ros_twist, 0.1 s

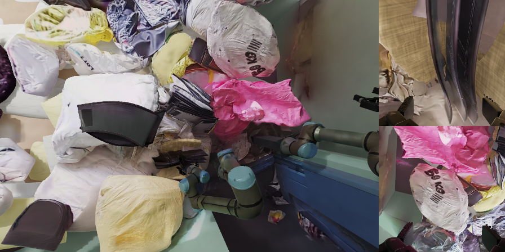R 369 -215 846, 47 -1 -88, 2 100 0, 88. L 212 624 143, 31 46 -83, -94 29 -19, 87. Camera 532 554 1496, -7 -8 -99, -34 -94 10

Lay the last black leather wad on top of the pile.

right_twist: {linear: {x: 0.000, y: 0.000, z: 0.000}, angular: {x: 0.00, y: 0.00, z: 0.00}}
right_gripper: {position: 0.088}
left_twist: {linear: {x: 0.000, y: -0.121, z: -0.001}, angular: {x: -0.11, y: -0.14, z: 0.25}}
left_gripper: {position: 0.088}
